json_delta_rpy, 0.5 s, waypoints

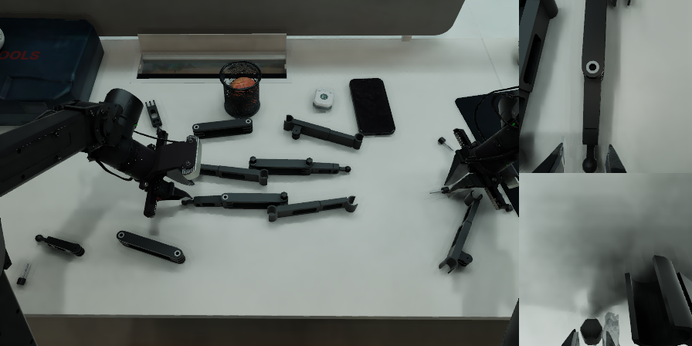R 423 -358 20, -9 36 -93, -97 -24 0, 12. L 371 154 62, 2 -59 -81, -100 -4 0, 26. Camera 11 -12 724, 52 4 -85, 6 -100 -1

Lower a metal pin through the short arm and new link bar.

{"right": {"position": {"x": -1.2, "y": 0.4, "z": 24.8}, "rotation": {"roll": 0.1, "pitch": 0.0, "yaw": -0.3}, "grip": 0.00}, "left": {"position": {"x": 0.0, "y": 0.0, "z": -0.1}, "rotation": {"roll": 0.0, "pitch": -0.1, "yaw": -0.1}}}
